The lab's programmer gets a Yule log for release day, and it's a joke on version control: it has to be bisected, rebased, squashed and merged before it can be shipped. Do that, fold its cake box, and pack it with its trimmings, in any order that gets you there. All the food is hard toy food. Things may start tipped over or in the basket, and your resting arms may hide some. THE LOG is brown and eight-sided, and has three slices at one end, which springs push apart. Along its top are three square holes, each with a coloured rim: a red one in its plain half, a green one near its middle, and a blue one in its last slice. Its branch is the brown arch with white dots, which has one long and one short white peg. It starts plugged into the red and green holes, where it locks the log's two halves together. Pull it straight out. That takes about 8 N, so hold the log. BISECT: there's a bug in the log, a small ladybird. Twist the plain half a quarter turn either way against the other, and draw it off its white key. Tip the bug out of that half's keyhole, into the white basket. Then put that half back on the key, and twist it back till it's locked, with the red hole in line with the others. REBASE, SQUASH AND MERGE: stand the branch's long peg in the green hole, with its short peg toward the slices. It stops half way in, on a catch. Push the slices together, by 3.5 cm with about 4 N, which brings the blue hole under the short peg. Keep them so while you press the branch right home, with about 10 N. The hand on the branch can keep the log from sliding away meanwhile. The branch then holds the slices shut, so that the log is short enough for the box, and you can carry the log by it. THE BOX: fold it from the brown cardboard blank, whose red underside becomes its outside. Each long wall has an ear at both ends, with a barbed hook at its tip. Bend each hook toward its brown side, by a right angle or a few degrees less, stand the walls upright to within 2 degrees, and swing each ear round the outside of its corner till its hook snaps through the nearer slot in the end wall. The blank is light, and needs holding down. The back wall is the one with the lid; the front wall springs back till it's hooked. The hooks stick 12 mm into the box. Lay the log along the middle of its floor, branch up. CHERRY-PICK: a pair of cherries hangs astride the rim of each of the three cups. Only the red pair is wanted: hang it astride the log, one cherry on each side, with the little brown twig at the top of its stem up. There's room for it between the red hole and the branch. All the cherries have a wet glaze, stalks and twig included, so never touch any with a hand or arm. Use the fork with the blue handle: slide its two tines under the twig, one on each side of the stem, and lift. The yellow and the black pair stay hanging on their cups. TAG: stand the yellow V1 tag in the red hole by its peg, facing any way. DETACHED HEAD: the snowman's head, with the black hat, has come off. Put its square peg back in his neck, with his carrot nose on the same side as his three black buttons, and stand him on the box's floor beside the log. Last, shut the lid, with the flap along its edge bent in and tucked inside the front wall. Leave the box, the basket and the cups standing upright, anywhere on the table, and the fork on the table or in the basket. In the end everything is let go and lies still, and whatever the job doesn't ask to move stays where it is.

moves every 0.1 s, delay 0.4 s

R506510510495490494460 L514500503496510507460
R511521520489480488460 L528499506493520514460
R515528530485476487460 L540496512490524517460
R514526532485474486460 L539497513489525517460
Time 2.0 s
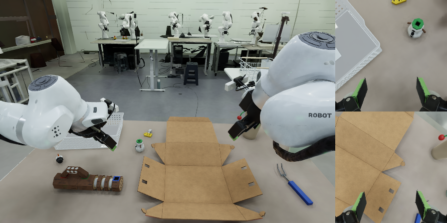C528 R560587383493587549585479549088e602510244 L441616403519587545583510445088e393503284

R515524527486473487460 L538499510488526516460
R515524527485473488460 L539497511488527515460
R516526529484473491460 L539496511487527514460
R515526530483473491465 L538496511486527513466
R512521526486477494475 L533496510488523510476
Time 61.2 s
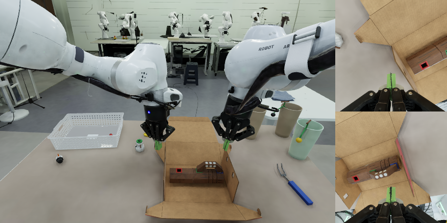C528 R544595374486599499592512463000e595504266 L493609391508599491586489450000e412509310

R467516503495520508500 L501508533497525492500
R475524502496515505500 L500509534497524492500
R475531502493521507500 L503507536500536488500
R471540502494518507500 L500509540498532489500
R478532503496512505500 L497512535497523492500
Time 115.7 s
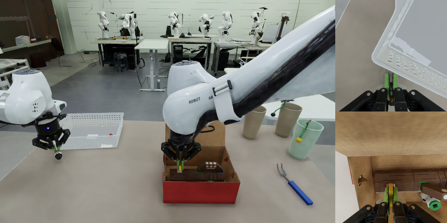C528 R511617375500600503600500499007e584506292 L387627406495599511582498558007e395504296

R499482500 L563485471489480485493
R498468500 L562484471488480485493
R498461498498500502500 L564484471487480485493
R489461497494502511510 L564485471485481486493
R482464496491503520510 L563485471485481487493
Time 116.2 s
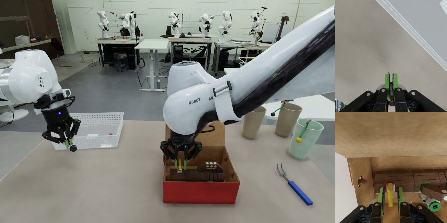C528 R511616376500600503600500499024e585506292 L411614395513599498562494578007e398503286

R476469495488504526507 L563484472484482489493
R473471493487505528500 L564484470483482489493
R470471492486505529500 L562485471482483489493
R472470493486505529500 L559486473482483489493
R477475494488503524500 L547489479486487491493
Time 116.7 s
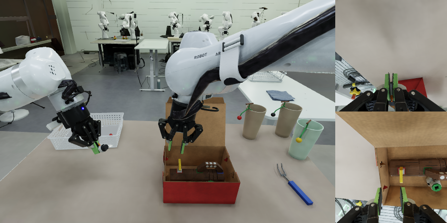C528 R505598375481598495598518494035e587504285 L444606380541589482529506596007e399503281

R481480496490502519500 L536492484490490494493
R489491497495501510500 L516496493496495497493
R496497500499500504500 L505499497
hold
hold
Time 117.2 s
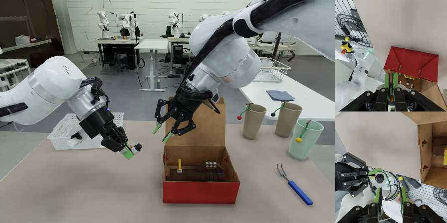C528 R492583371438575478579557477034e589504285 L473599366562573472505532595007e399503279

hold
hold
R491507498
R483515495
R480519494
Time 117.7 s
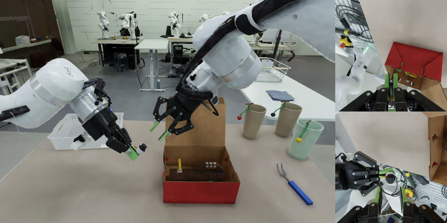C528 R490582371434571476575561475034e589504286 L476598365564572472503534594007e399503279

R484517495
R490510497
R491508498
R494504500500500500466
R498501501500500500466
R499499501500500500470
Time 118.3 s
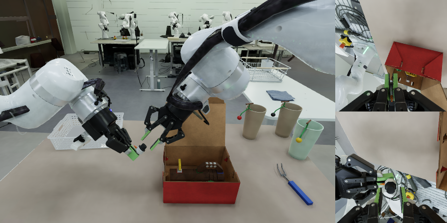C528 R484589368434571476575561475034e587505289 L476598365564571472503534594007e399503279

R500500501500500500480
R500500500500500500484
R500500500500500500484
R500500500500500500484
hold
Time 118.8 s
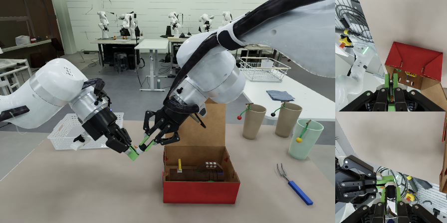C528 R482590368434571476575561475016e587505290 L476598365564571472503534594007e399503279

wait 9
L500500500500500500515
L500500500500500500515
L500500500500500500515
L500500501500500500505
L500500501
L500500500
L500500500
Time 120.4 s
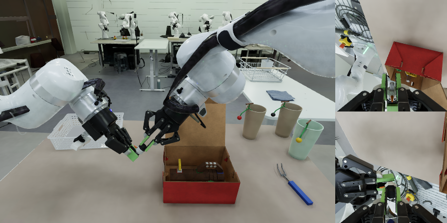C528 R482590368434571476575561475016e587505290 L476598365564571472503534594020e399503278

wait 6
L490489504
L481479509
L477475509
L481480507
R523503497506494492490 L492491503
R545506495512489485490 L496497501
R567506492516486478490
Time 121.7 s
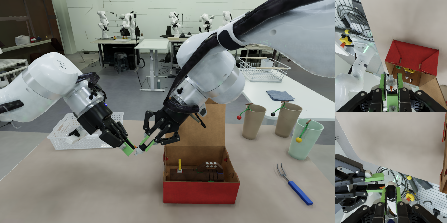C528 R482590368434571476575561475016e587505289 L471593368565571473503533594022e399503277

R571508490517485476490
R574511490516483474490
R573510491515482474490
R564511493512484477490
R555512494510486480490
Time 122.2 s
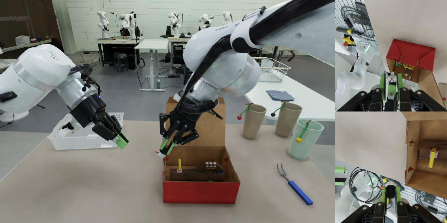C528 R501592366456588481590544499016e589504280 L468589369564571472503534594022e398503277

R532522496505492489490
R515528499503497495490
R502533502
R501532502
R500518502
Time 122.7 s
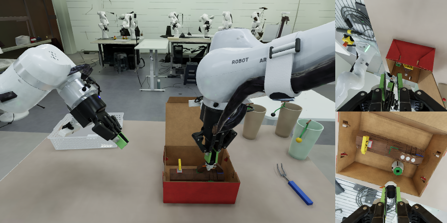C528 R533598361498600496595503532016e591505264 L468590369564571472503534594022e398503277

R500506502
R500498502
hold
hold
hold
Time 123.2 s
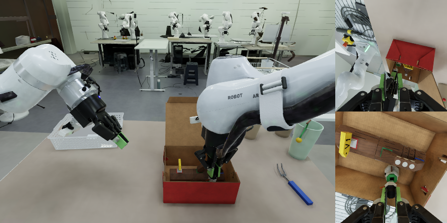C528 R535611361500600498594501533016e590504265 L468589369564571472503534594022e398503277

hold
R501503501501499500490
R501505502502498501490
R501507502502498501490
R501508500
R500507500
R499508500
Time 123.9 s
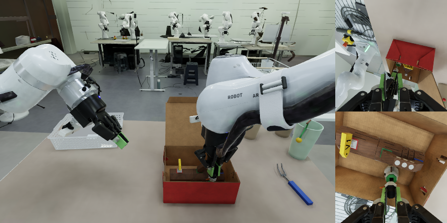C528 R536611362500600499594500534016e590504265 L468589369564571472503534594022e398503277

R499505501
R499503500
hold
hold
hold
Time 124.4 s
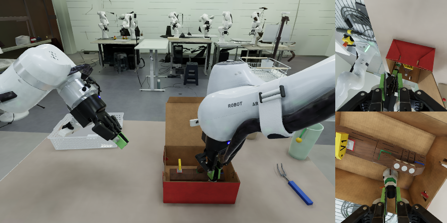C528 R536615362500600500594500535016e590504266 L468589369564571472503534594022e398503277

hold
R499503500 L512485511508510500478
R499506500 L524471523517520499478
R499506500500499500514 L537460536523528499481
R500503500500499500511 L538463539525532499492
R500503500500500500511 L540468542526535499500
L542470542526537500500
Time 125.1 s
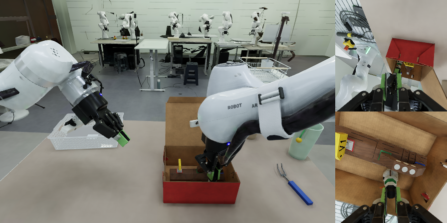C528 R536615362500600500593500535016e590504266 L471586371562574473513525596014e399503279

R499489501 L542477543523538500500
R500479500 L542478544522539501500
R503466499 L540485543520539501500
R506461499 L540490541519538502500
R527478500502502501509 L531497532513530501500
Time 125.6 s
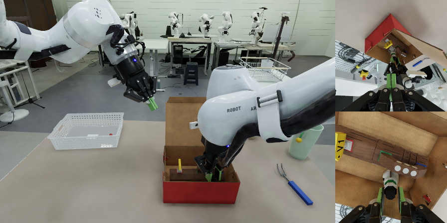C528 R536616362500600500593500536027e590504266 L492568391547585477568481570001e403506301

R548497500504503502509 L523498525509522501500
R567516499506504502507 L508498512504512501500
R567517500507504502500 L502497504501503501500
R567517501507504502500
R568517501507504502500
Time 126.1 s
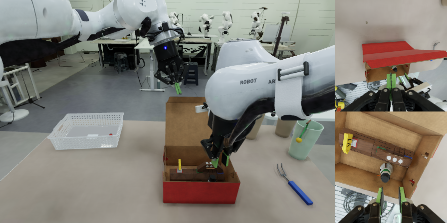C528 R543603363500600502594500534033e592506258 L511563410532593482595469507001e416519329

R567517501506504502500
R567517501506504501500
R566517502506504501500
R565516501506504501500
R552512501505503502500
